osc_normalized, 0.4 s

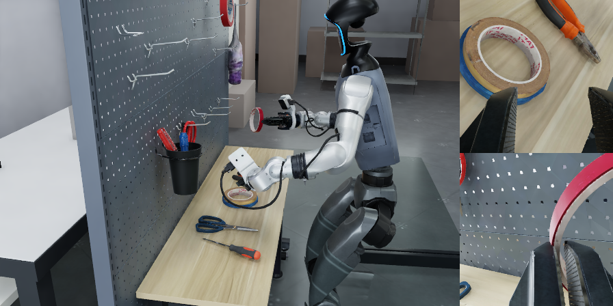R 286 -154 215, 82 56 8, 56 -79 -22, 4. L 274 155 139, 35 -86 -38, -70 -50 51, 32. Camera 45 1294 664, 23 -90 -36, -97 -24 0

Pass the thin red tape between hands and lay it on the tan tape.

[-0.129, 0.282, -0.057, 0.062, -0.115, 0.283, 1.00, 0.011, -0.138, 0.051, -0.134, 0.214, 0.004, 0.25]
